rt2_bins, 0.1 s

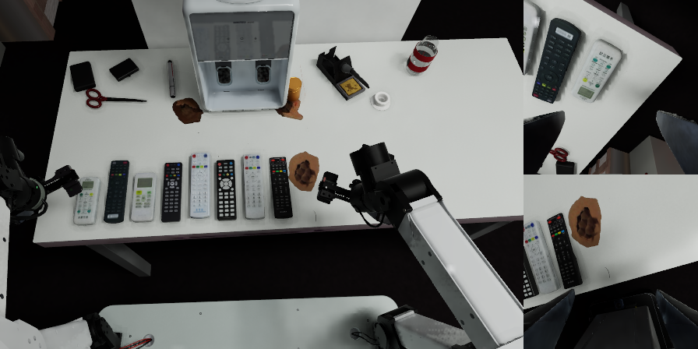R 270 -215 150, 31 10 -94, -29 -94 -20, 87. L 282 414 152, 27 10 -96, -49 87 -5, 87. Camera -3 -4 893, 41 -4 -91, -3 -100 3

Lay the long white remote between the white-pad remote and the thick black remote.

1 128 128 128 128 128 128 0 128 128 128 128 128 128 1
